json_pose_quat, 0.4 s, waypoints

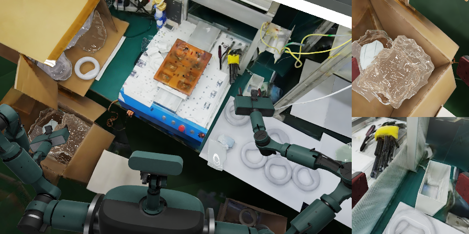R 595 -341 238, 86 5 -51, 6 -100 1, 77. L 335 551 83, 60 23 -77, 41 -91 4, 86. Camera 132 -67 1275, 28 4 -96, 13 -99 0
{"right": {"position": [0.595, -0.341, 0.238], "rotation": [0.010, -0.869, -0.028, -0.495], "gripper": 0.077}, "left": {"position": [0.335, 0.551, 0.083], "rotation": [0.053, -0.918, -0.204, -0.337], "gripper": 0.086}}

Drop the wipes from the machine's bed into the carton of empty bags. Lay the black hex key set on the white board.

{"right": {"position": [0.676, -0.286, 0.257], "rotation": [0.007, -0.887, -0.012, -0.461], "gripper": 0.078}, "left": {"position": [0.396, 0.478, 0.151], "rotation": [-0.038, -0.908, 0.011, -0.417]}}
